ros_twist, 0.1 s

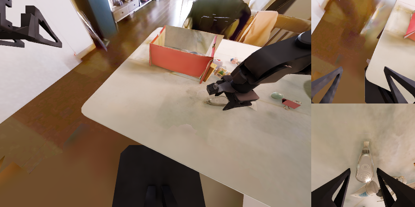R 408 -241 15, 0 0 -100, 99 12 0, 65. L 477 333 195, 51 0 -86, 1 -100 0, 99. Base. Camera 217 26 328, 50 -1 -87, 0 -100 1

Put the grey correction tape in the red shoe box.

right_twist: {linear: {x: 0.000, y: 0.000, z: 0.000}, angular: {x: 0.00, y: 0.00, z: 0.00}}
right_gripper: {position: 0.065}
left_twist: {linear: {x: 0.000, y: 0.000, z: 0.000}, angular: {x: 0.00, y: 0.00, z: 0.00}}
left_gripper: {position: 0.099}
cmd_vel: {linear: {x: 0.000, y: 0.000}, angular: {z: 0.00}}
